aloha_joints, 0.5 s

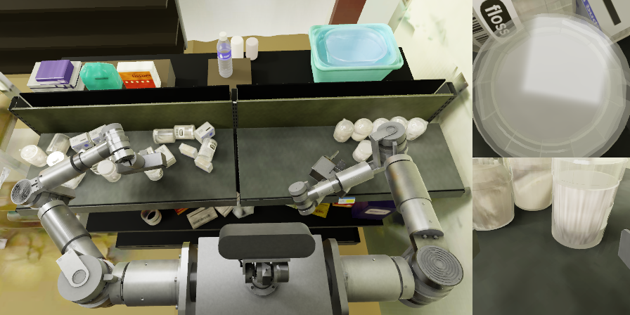R joints -16 84 -22 -108 23 138 136, 448 -379 56, 71 -66 -25, -68 -74 0, 79. L joints 5 45 -18 -114 107 -100 105, 421 380 93, 32 6 -94, 18 -98 0, 62. Camera -47 39 1086, 45 1 -89, -2 -100 -2
[0.095, 0.788, -0.311, -1.989, 1.867, -1.741, 1.834, 0.78, -0.274, 1.464, -0.384, -1.882, 0.396, 2.404, 2.377, 0.99]

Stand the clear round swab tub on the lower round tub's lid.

[-0.078, 0.987, -0.328, -1.838, 1.760, -1.845, 1.801, 0.71, -0.070, 1.706, -0.424, -1.978, 0.474, 2.278, 2.319, 0.99]
